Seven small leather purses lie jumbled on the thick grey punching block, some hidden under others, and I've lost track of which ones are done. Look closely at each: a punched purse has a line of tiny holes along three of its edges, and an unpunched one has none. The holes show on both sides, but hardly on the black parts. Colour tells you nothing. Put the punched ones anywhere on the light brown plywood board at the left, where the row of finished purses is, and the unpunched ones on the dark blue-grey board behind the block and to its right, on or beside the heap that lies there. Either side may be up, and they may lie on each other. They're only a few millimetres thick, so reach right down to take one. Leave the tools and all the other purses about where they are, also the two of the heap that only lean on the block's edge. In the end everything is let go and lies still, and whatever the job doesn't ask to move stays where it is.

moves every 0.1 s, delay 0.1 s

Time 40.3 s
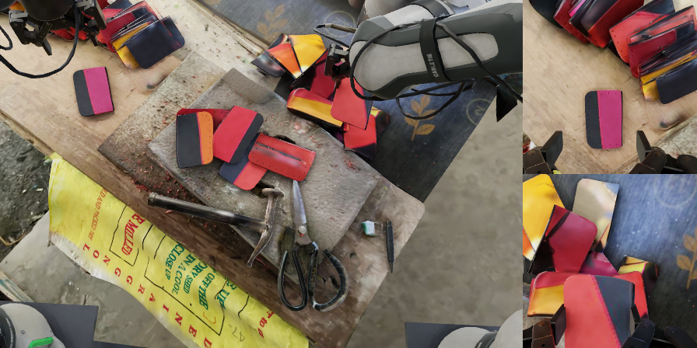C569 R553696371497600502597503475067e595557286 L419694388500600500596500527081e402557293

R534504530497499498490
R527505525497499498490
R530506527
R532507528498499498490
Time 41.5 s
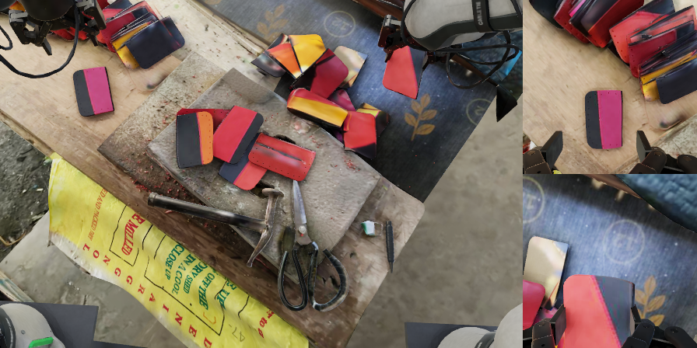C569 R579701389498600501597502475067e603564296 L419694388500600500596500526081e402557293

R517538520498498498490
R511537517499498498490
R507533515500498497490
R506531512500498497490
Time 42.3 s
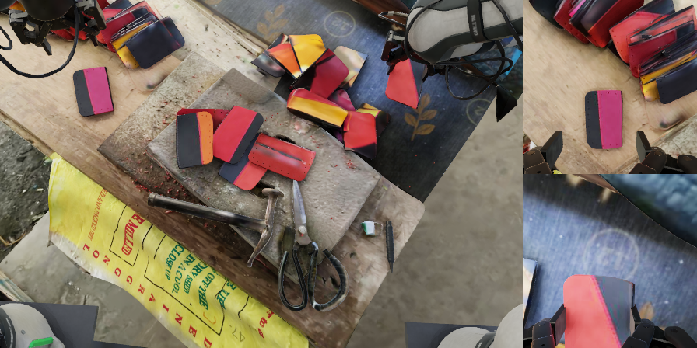C569 R583716392497600499597503475067e606572306 L419694388500600500596500526081e402557293

R505520509500499496490
R505516509501500496490
R505516509501500496490
R505517508501500496490
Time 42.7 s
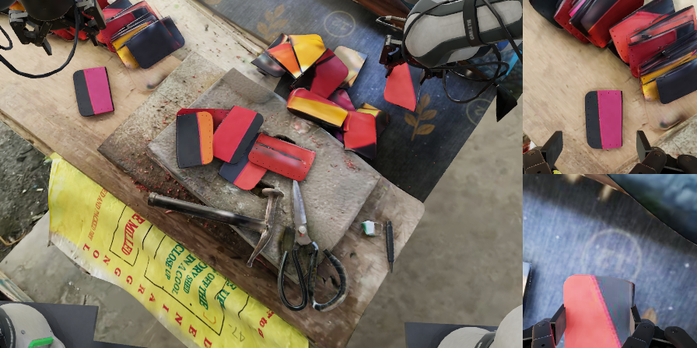C569 R583719392497600499597503476067e606574307 L419694388500600500596500526081e402557293

R505516508500500496490
R505515507500500496490
R505513508500500496490
R505511508500500496490
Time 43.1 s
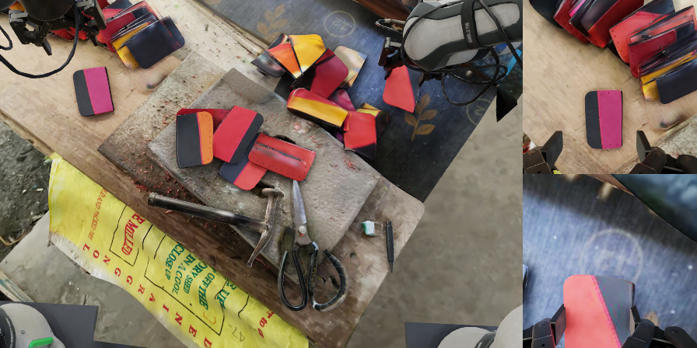C569 R583721392496600499597503476067e606575308 L419694388500600500596500526081e402557293

R505510508500500496490
R505509508500500496490
R505510507500500496490
R503509506500500497490
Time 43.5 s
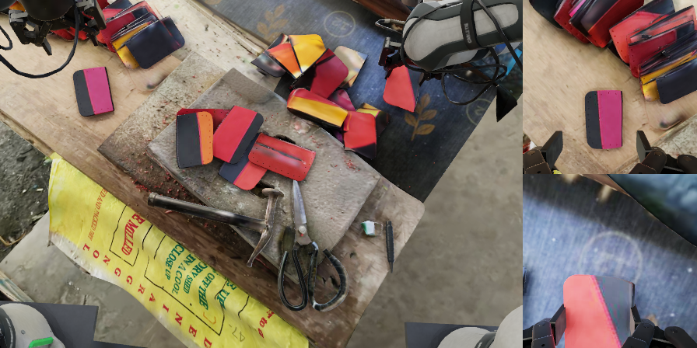C569 R584721393498600499597502476067e606576309 L419694388500600500596500526081e402557293

R502507504
R501503502
hold
R501498499
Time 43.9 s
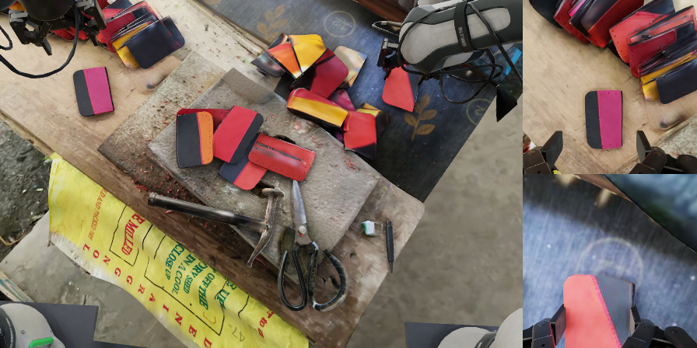C569 R584724394500600499597500476067e605577311 L419694388500600500596500526081e402557293

R501498498
R501498498
R501498498
R501498498
R501498498
R501498498
R501498498
R501498498
R501498498
R500498498
R500498498
R500499498
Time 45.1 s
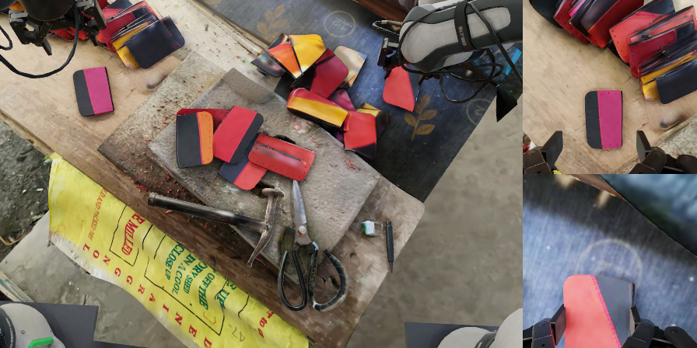C569 R584723394500600499597500476067e605577311 L419694388500600500596500526081e402557293

R500499498
R500500498
R500500498
R500500498500500500517 L510500492500501500500
R500500499500500500517 L520500483500502500500
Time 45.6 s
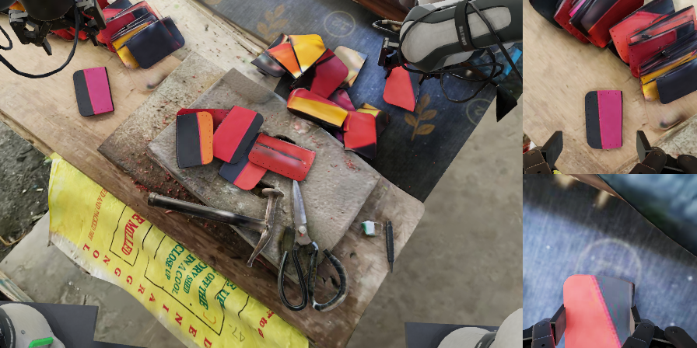C569 R584723394500600499597500476067e605577310 L420694388500600500596500526081e403557293

R500487499500500500517 L530499474500503500500
R500473500500500500510 L536496468500504501500
R499464500 L536493466500503501500
R497457499 L536491465500503501500
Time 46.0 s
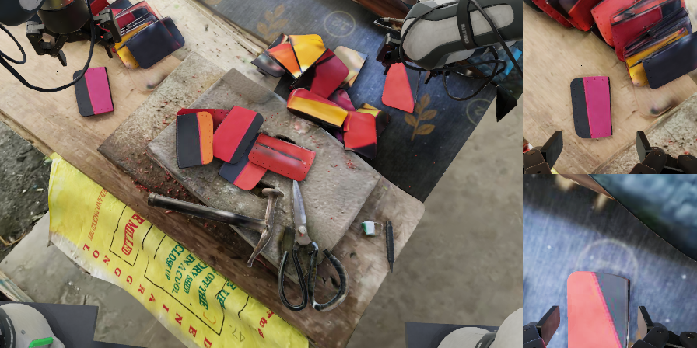C569 R585718395502600500597498476084e605574308 L429696381500600499598500521081e405556291

R496454497 L536491465501502500500
R496456496 L535491466501502499500
R496457495 L535492465501502499506
R496458496 L535493465500502499506
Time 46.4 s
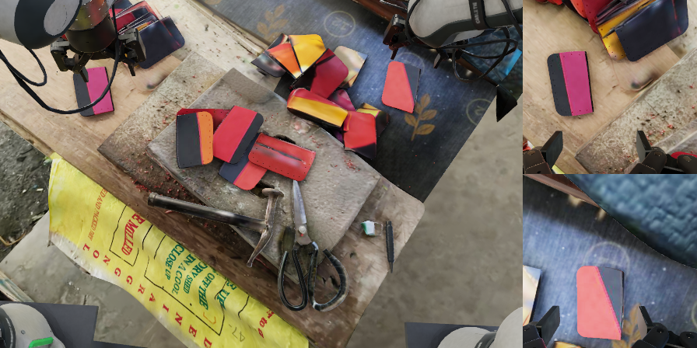C569 R585705395503600500597497475084e604568301 L440695372499600499599501517081e409554286

R496459496499499503500 L535493466500502499505
R495472497500499503500 L536494466501502499500
R495485497500499503500 L536495466501502499500
R495496497499499503500 L534496467501502500500
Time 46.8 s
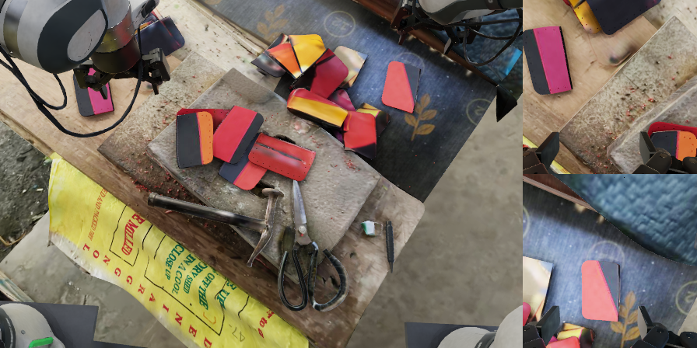C569 R586694395503600500597497475084e603564296 L451695362500600499599501513086e412553282

R495502498499499504500 L524495476
R494502500499499504500 L520495480
R494502501499499504500 L518496483500500499500
R495501502500499503500 L518497484
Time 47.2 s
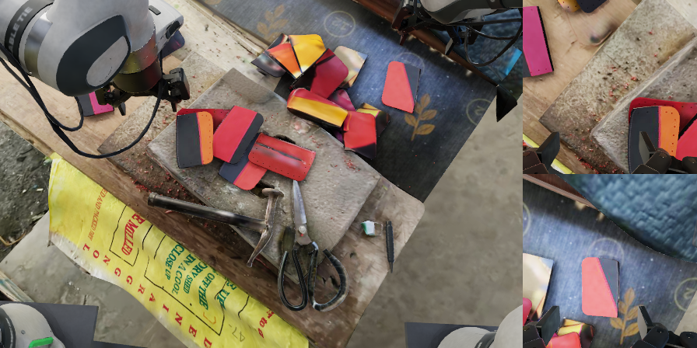C569 R585694393502600499597498475084e603563295 L458696356499600499600501510086e414552279

R496501502 L517497485
R497502502 L515497487
R498502503 L513497489501499499500
R499502503 L512497490
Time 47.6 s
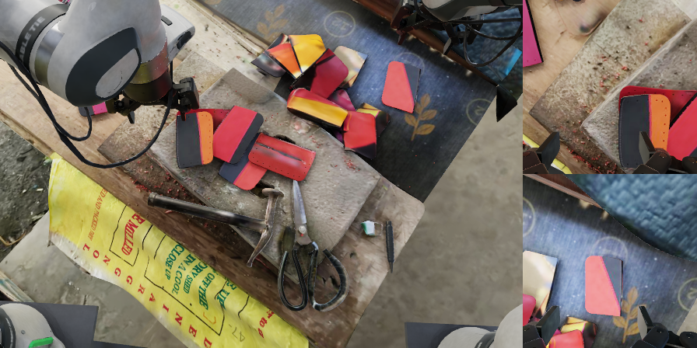C569 R584694393500600499597500476084e603563295 L462696352499600499600501509086e415552278

R500502503 L511497490500500499500
R500501503 L510496491
R500501503 L510496492
R499500503 L508496493
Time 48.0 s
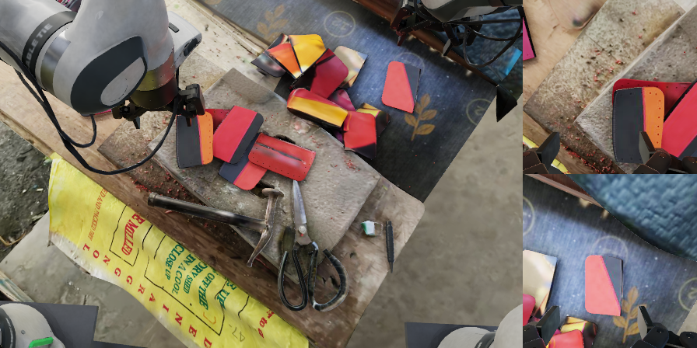C569 R584695393500600499597500476084e603563295 L464697350499600499600501507086e416552278

R499500504 L507496494
R499500503 L506496495
R500500502 L505496496
L505496497
